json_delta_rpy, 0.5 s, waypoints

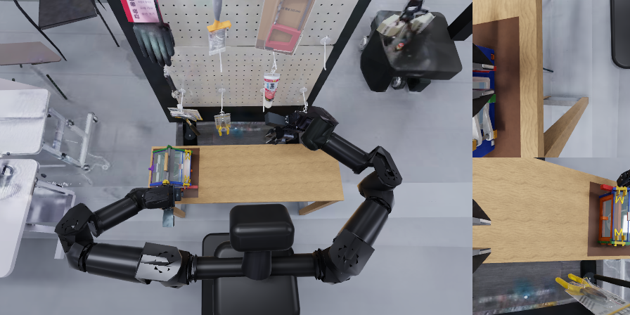R 496 -112 312, -1 50 -87, 100 3 0, 25. L 295 327 139, 24 0 -97, 1 100 0, 21. Camera 63 48 1354, 32 -1 -95, -3 -100 0

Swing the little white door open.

{"right": {"position": {"x": 0.0, "y": -0.1, "z": 0.0}, "rotation": {"roll": 0.0, "pitch": 0.1, "yaw": 0.0}, "grip": 0.24}, "left": {"position": {"x": -5.4, "y": 23.2, "z": -9.9}, "rotation": {"roll": 0.2, "pitch": -5.9, "yaw": -0.1}, "grip": 0.21}}
